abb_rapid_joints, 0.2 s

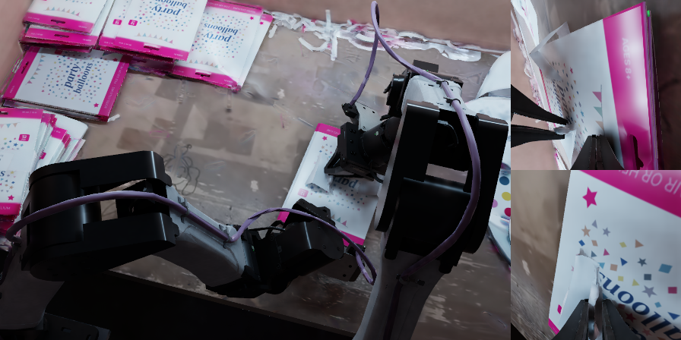R joints -1 124 83 -55 -33 -15, 372 -145 33, -8 55 -83, 18 -81 -55, 8. L joints -64 121 54 26 -36 65, 293 -143 25, 79 -29 -53, -49 22 -84, 0. Camera -78 -127 833, 46 12 -88, 25 -97 0
T_ROB_R: MoveAbsJ [-1.0,124.1,83.5,-55.4,-33.3,-14.6], vmax, fine, tool0;
T_ROB_R: g_MoveTo 8.3;
T_ROB_L: MoveAbsJ [-64.1,121.1,53.7,26.3,-36.0,65.0], vmax, fine, tool0;
T_ROB_L: g_MoveTo 0.0;

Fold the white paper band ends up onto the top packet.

T_ROB_R: MoveAbsJ [-1.3,118.1,76.3,-45.4,-31.7,-11.1], vmax, fine, tool0;
T_ROB_R: g_MoveTo 0.0;
T_ROB_L: MoveAbsJ [-63.7,121.1,53.6,25.6,-35.0,65.1], vmax, fine, tool0;
